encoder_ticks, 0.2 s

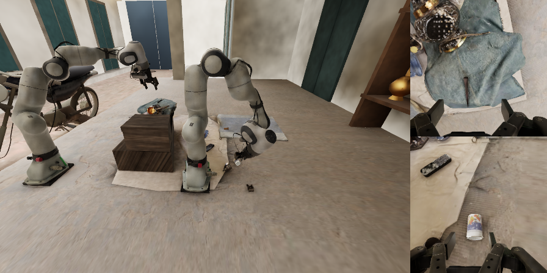R joints -98 1 7 -159 46 131 -144, 106 -755 71, 55 26 -79, 26 -96 -12, 56. L joints -31 27 -24 -69 22 108 140, 537 -60 415, 29 -8 -95, 26 97 0, 88. Camera -814 -565 745, 87 5 -49, 5 -100 0
932,2057,2133,236,2570,3544,415,56,1698,2356,1778,1265,2299,3279,3641,88

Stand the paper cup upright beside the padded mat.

943,2083,2152,231,2602,3579,394,55,1698,2356,1778,1265,2299,3279,3641,88
